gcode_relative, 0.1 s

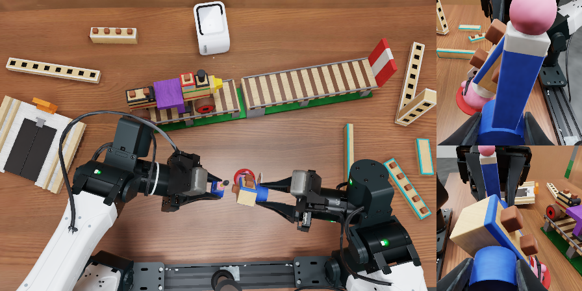R 144 -60 241, 21 96 -20, 98 -22 0, 29. L 160 31 232, -11 -92 -38, -99 10 5, 29. Camera 22 33 910, 31 -2 -95, -3 -100 1

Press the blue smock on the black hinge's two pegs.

T1 G91 G1 X-0.1 Y-0.1 Z-0.8 A0.0 B0.0 C0.0 S0.0
T2 G91 G1 X0.0 Y0.0 Z0.0 A0.0 B0.0 C0.0 S0.0
